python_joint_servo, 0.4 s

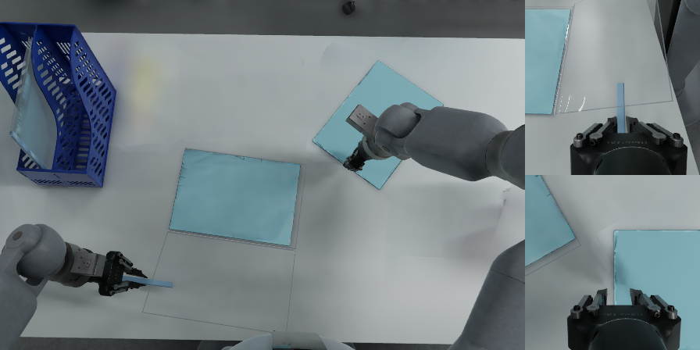R joints 39 70 -123 86 106 -25 -9, 515 -155 33, 13 17 -98, 80 -60 0, 35. L joints 137 -20 -70 -117 -8 -1 66, 204 317 66, -5 -48 -88, -99 10 0, 15. Camera 94 48 1249, 30 1 -96, 3 -100 0
right.servo_j([0.688, 1.224, -2.140, 1.499, 1.844, -0.438, -0.158])
right.gripper.move(0.035)
left.servo_j([2.386, -0.357, -1.223, -2.036, -0.141, -0.018, 1.147])
left.gripper.move(0.015)

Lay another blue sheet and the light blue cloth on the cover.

right.servo_j([0.662, 1.232, -2.141, 1.479, 1.844, -0.425, -0.156])
right.gripper.move(0.036)
left.gripper.move(0.000)
